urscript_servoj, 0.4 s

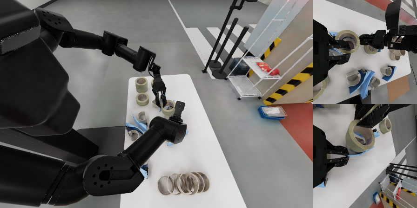R joints -56 -13 75 -58 -38 35 26, 571 65 31, 25 57 -78, 91 -40 0, 2. L joints -43 50 -58 -104 8 35 -56, 476 132 102, 13 -50 -86, -99 -2 -14, 11. Camera 403 -301 717, 5 60 -80, 100 -7 0
servoj([-0.9832, -0.2207, 1.3154, -1.0150, -0.6582, 0.6104, 0.4504]) # right
rq_move(249) # right
servoj([-0.7430, 0.8716, -1.0153, -1.8113, 0.1317, 0.6141, -0.9823]) # left
rq_move(224) # left

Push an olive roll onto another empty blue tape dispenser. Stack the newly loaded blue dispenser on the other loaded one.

rq_move(255) # right
servoj([-0.7292, 0.8677, -1.0153, -1.7966, 0.1296, 0.5960, -0.9718]) # left
rq_move(255) # left
